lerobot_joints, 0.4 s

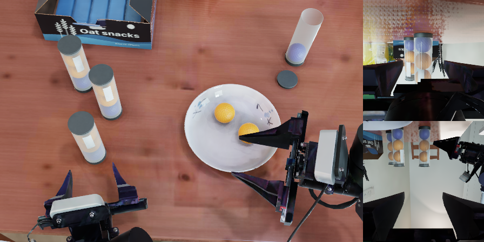R joints 14 77 19 39 -60 -18, 235 -82 149, 22 97 -14, -98 22 -1, 57. L joints -70 92 19 15 -73 -58, 232 159 57, 94 21 -26, -22 98 0, 70. Camera -3 6 741, 44 1 -90, 4 -100 1
{"right_j1.pos": 13.8, "right_j2.pos": 77.5, "right_j3.pos": 19.4, "right_j4.pos": 39.4, "right_j5.pos": -60.0, "right_j6.pos": -17.7, "right_grip.pos": 65, "left_j1.pos": -70.4, "left_j2.pos": 92.4, "left_j3.pos": 19.2, "left_j4.pos": 14.9, "left_j5.pos": -72.6, "left_j6.pos": -57.7, "left_grip.pos": 79}

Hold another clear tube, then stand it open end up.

{"right_j1.pos": 13.8, "right_j2.pos": 77.5, "right_j3.pos": 19.4, "right_j4.pos": 39.4, "right_j5.pos": -60.0, "right_j6.pos": -17.7, "right_grip.pos": 66, "left_j1.pos": -69.8, "left_j2.pos": 92.6, "left_j3.pos": 18.9, "left_j4.pos": 17.8, "left_j5.pos": -72.3, "left_j6.pos": -55.7, "left_grip.pos": 80}
